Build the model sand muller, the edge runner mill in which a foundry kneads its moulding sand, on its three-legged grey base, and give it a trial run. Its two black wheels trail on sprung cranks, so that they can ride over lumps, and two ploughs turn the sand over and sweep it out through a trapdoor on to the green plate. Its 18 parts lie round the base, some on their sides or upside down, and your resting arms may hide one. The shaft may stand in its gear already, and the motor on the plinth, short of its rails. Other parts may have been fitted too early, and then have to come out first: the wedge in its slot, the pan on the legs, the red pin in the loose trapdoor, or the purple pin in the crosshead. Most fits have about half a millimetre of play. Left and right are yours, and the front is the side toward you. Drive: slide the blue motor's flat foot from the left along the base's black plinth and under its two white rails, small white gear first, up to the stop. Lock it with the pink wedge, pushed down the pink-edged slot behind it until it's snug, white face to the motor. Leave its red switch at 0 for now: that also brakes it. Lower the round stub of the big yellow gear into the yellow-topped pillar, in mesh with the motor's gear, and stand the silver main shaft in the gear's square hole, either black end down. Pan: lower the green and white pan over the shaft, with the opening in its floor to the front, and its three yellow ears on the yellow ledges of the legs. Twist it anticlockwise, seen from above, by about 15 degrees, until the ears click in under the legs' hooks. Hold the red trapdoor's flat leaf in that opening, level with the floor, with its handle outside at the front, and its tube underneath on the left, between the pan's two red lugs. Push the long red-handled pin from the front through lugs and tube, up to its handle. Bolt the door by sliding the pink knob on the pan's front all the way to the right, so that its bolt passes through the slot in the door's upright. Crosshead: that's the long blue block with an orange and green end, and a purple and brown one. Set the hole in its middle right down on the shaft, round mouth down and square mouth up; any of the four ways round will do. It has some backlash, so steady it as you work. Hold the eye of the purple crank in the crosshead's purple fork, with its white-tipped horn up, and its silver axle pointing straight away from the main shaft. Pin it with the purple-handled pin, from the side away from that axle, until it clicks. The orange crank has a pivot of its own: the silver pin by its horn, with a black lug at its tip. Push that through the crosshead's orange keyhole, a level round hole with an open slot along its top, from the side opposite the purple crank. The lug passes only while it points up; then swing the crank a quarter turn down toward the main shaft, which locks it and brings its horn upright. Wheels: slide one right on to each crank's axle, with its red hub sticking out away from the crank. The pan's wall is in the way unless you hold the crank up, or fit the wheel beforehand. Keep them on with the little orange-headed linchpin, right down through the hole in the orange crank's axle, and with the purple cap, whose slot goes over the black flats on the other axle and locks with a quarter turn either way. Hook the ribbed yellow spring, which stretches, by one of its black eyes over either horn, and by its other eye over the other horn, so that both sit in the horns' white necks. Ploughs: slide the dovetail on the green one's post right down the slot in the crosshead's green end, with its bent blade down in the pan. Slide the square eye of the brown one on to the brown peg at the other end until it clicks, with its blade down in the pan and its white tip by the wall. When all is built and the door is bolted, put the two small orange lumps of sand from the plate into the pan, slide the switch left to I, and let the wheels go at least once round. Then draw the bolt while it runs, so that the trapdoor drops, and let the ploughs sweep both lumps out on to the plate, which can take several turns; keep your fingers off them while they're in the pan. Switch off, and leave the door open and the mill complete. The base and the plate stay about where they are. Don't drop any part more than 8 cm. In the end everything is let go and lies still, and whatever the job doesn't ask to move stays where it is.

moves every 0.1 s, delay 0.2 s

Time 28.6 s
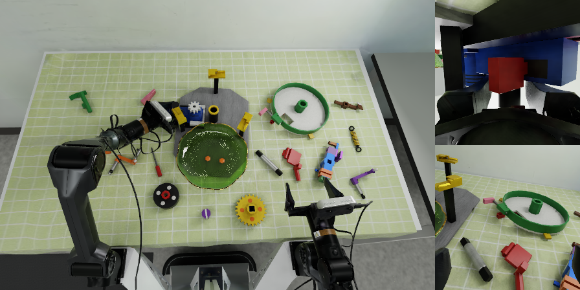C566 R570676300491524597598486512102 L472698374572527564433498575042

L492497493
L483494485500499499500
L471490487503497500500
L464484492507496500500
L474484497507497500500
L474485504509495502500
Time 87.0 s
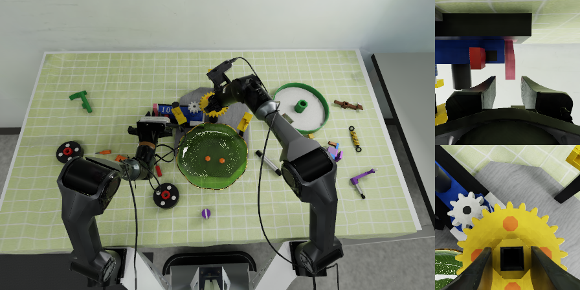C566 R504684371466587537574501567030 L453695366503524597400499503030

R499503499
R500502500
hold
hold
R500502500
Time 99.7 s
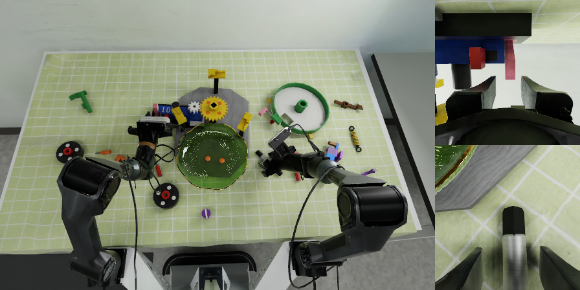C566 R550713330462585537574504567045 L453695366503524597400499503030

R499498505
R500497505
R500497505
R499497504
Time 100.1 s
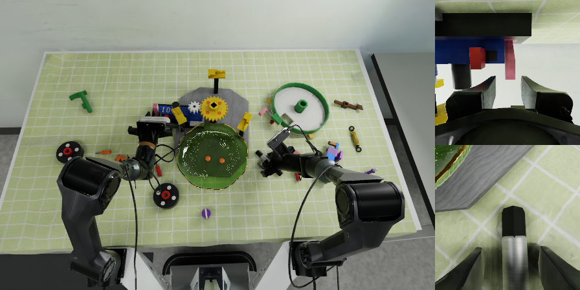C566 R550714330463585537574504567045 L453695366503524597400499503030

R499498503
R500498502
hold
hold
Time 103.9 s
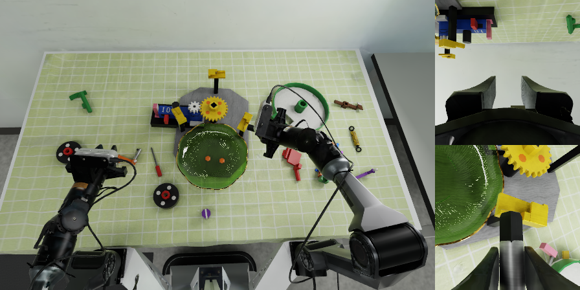C566 R539677342462577552524454586020 L433661318508542591400500509030

R493490509508485483490 L503503499
R494490510508486483490 L503503499
R494490511509486483490 L502502499
R495489512509487482490 L502502499
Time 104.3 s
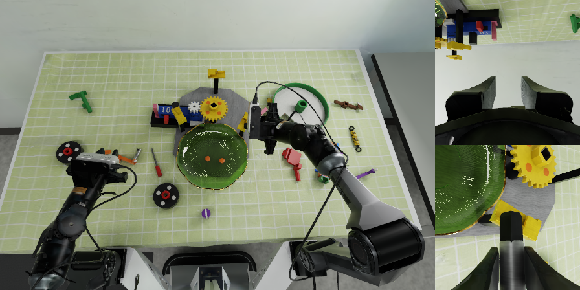C566 R536674344467579552499445584020 L434661316510542590401499511030

R495488513509487482490 L502502500
R495487515509487482490
R494486515510487482490
R494484516511488482490
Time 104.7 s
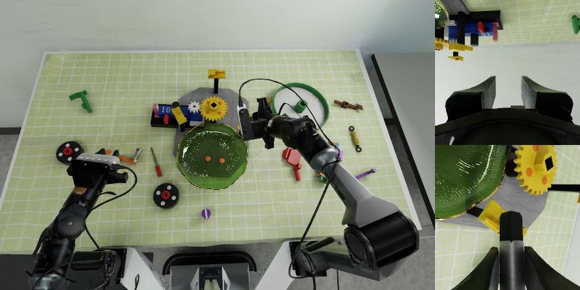C566 R534672347474580554474440576020 L435662316511542590401500512030

R494483517511488482490
R493481518512489482490
R492480518512489482490
R491479519513489482490
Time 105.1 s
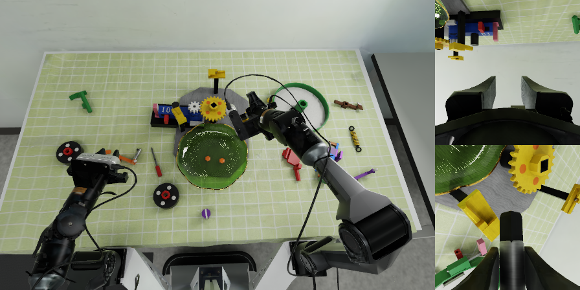C566 R532668352482578559451440564020 L435662316511542590401500512030

R490478519513490482490
R488477519514490482490
R488475519514491482490
R486474519514491482490
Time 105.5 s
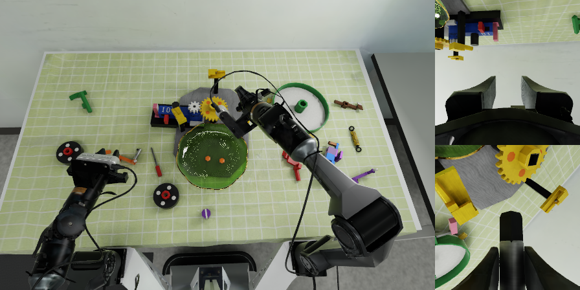C566 R528662357489573568432445548020 L435662316511542590401500512030

R485473519515491483490
R483474518515491483490
R481474518515491483490
R478476517515492482490
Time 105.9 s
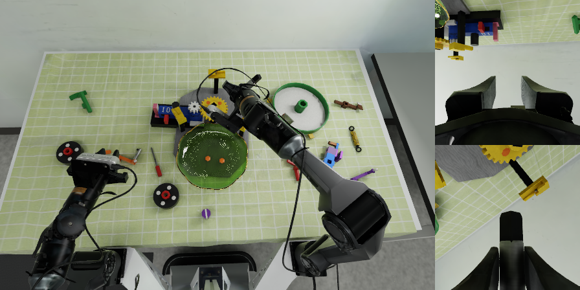C566 R523655363494563577417454531020 L435662316511542590401500512030

R476478516515492482490
R473487515514492481490
R471496515513492480490
R477513513507494483490
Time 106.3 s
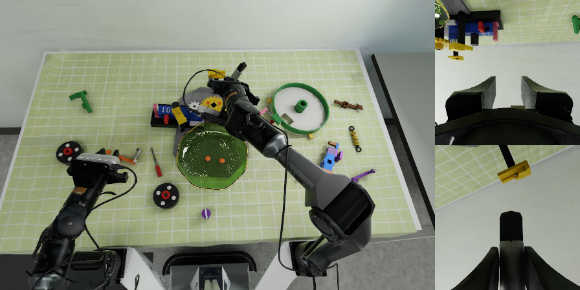C566 R515649368497551586406469516020 L435662316511542590401500512030

R483526510502496486490
R487533508499497488490
R493521506499498493490
R496520504499499494490
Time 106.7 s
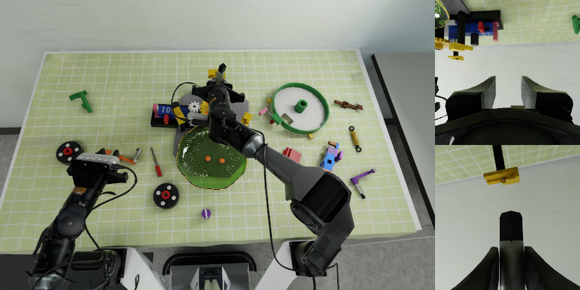C566 R506656371499546589401486506020 L435662316511542590401500512030

R498520503499500495490
R498522502498500495490
R499521501498500495490
R500518501498500495490
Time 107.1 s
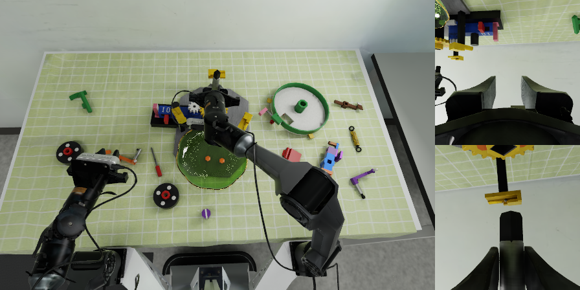C566 R504665373501548588400493505020 L435662316511542590401500512030

R501510500499500497490
R502508500
R503507500
R502508500
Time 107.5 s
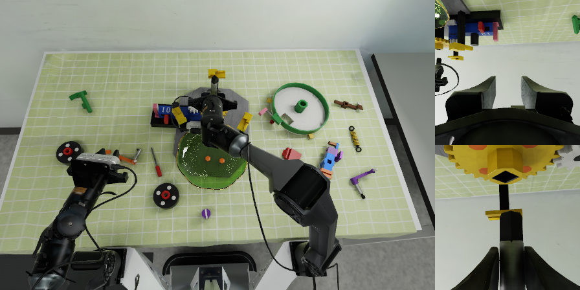C566 R504671373502551586400497505020 L435662316511542590401500512030

R501509500500500498490
R501509501
R501508500
R501507500
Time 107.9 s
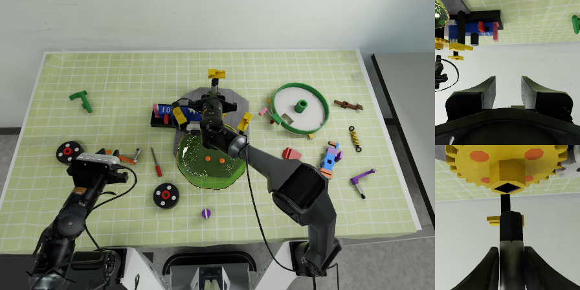C566 R504674372503551586400498505020 L435662316511542590401500512030

R500504500
hold
hold
hold
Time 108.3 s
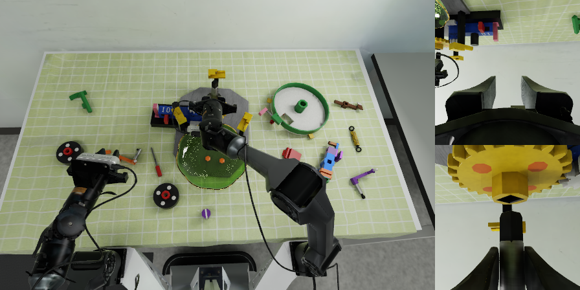C566 R504676373504551586400499506020 L435662316511542590401500512030

hold
hold
hold
hold
hold
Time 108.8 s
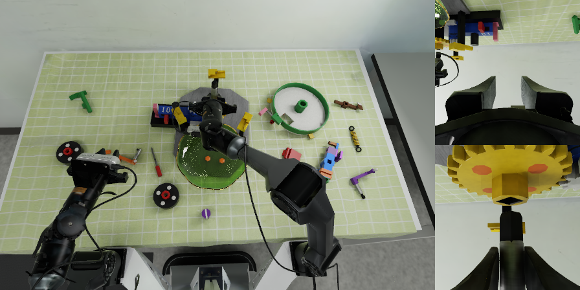C566 R504676373504551586400499505020 L435662316511542590401500512030

R500501499500501500490
R501504498499503500490
R501506498499504500490
R502505499499504499490
R502503499499503500490
R502500500
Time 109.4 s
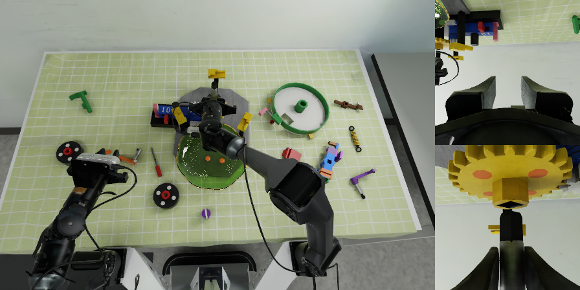C566 R504678372505551586400500506020 L435662316511542590401500512030

R502498501
R502498501
R502498501
R502498501
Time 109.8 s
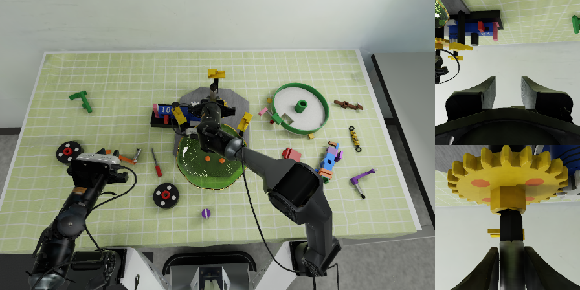C566 R503678371505552585400500506020 L435662316511542590401500512030

R502499501
hold
hold
R501502501
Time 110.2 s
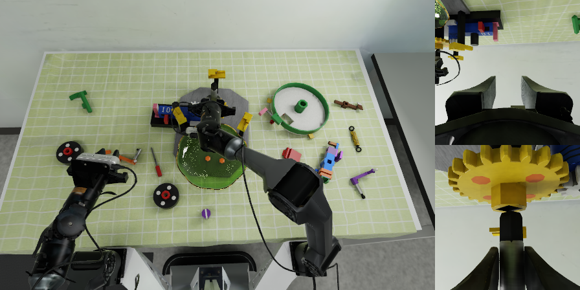C566 R504678372506552585400499508020 L435662316511542590401500512030

R501504501
R502505501
R502505501
R502507501
R503509501
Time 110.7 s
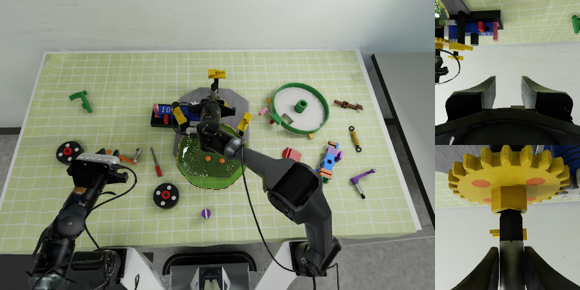C566 R504678372506552585400499508020 L435662316511542590401500512030

R502512501
R502513501
R501511501
R501512500
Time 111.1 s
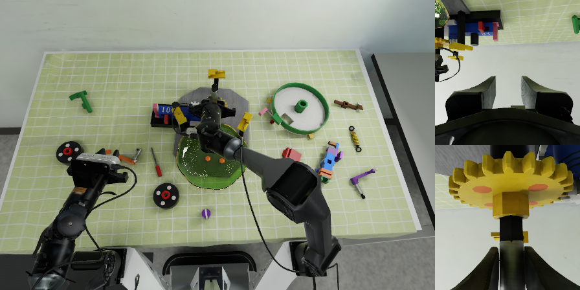C566 R504680372507551586400499509020 L435662316511542590401500512030

R501512500
R501511500
R501512500
R501512499
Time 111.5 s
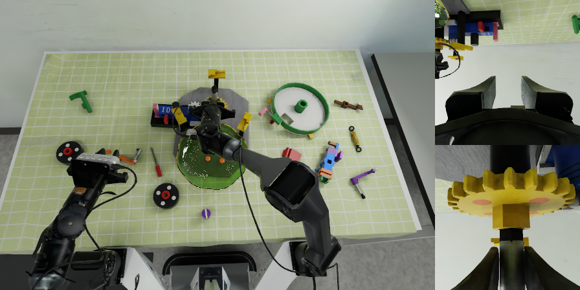C566 R504683372507551586400499509020 L435662316511542590401500512030

R501511499499500499490
R501511498
R501512498498499499490
R501512498
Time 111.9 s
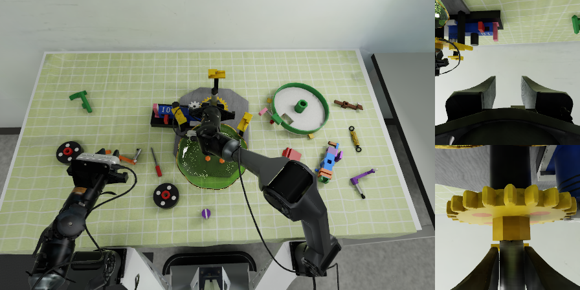C566 R504685372507551586400499509020 L435662316511542590401500512030

R501512498
R501512498
R501512498
R501512498
R501511498
R501511498
R501511498
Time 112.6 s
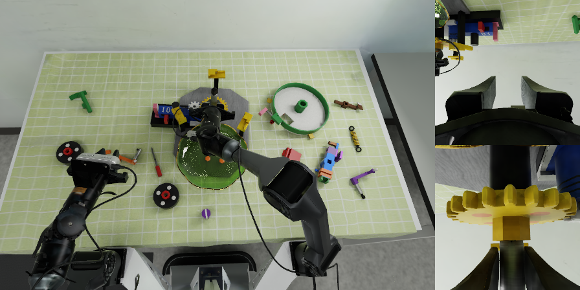C566 R504685372507551586400499508020 L435662316511542590401500512030

R501511498497500499490
R501504499499500499490
R501497501501500500490
R501498500501500500516
R501499500500500500516
R501499500500500500513
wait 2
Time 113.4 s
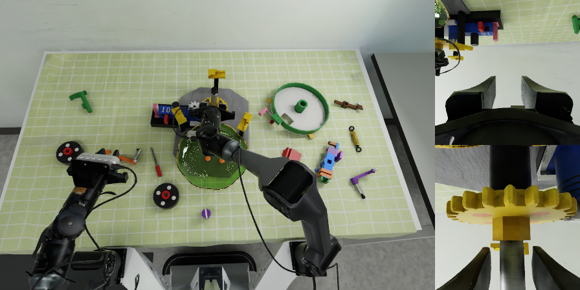C566 R504685372507550586400499508034 L435662316511542590401500512030

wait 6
R499493490
R498488480
R496475473501500505500
R495465471502500509500
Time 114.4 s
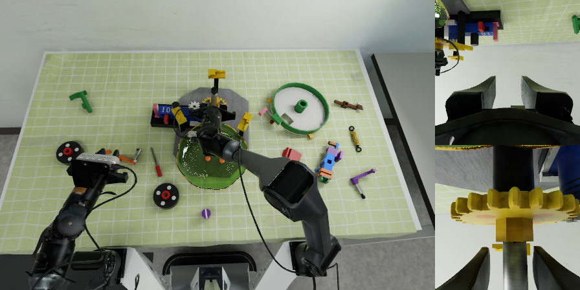C566 R505685371507551586400500509035 L435662316511542590401500512030

R497454473502499516500
R499448474502499521500
R501446474502499524500
R501447473502498526500
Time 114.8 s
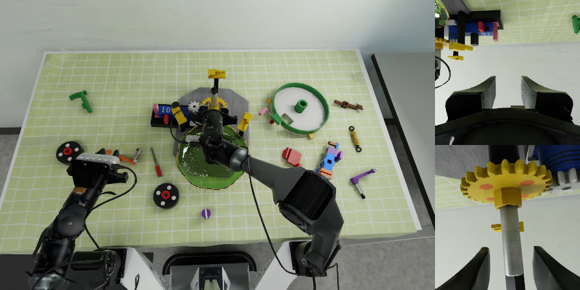C566 R504673362501550586401490507035 L435662316511542590401500512030

R504453474501499526500
R506458475499499526500
R510466480498501526500
R513471484496503526500
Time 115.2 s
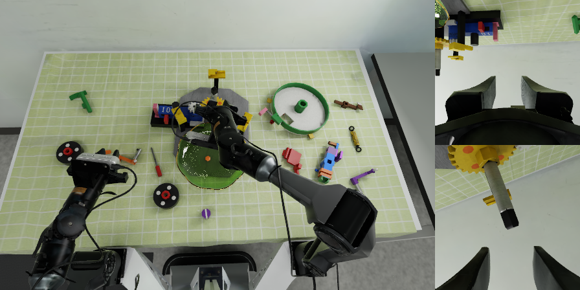C566 R507656354488547587407464507035 L435662316511542590401500512030

R516479489495506526500
R517484493494507525500
R518489497493508525527
R518492500493509524527
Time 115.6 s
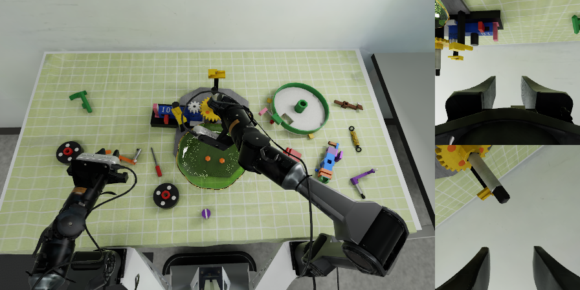C566 R513646350479547586420441513035 L435662316511542590401500512030

R518494502493510524514
R517496504493511523500
R518498507493512523500
R518499509493512523500
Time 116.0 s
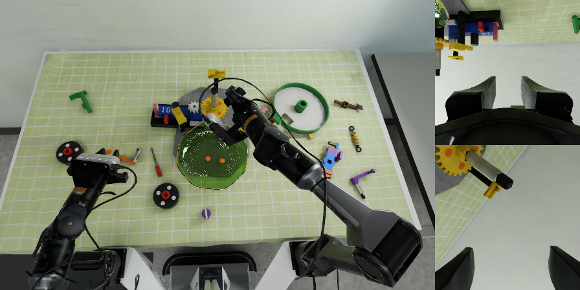C566 R520645351478549584439426527061 L435662316511542590401500512030

R518500511493513523500
R518501512493513523500
R519501514494514522500
R519501516494514522500
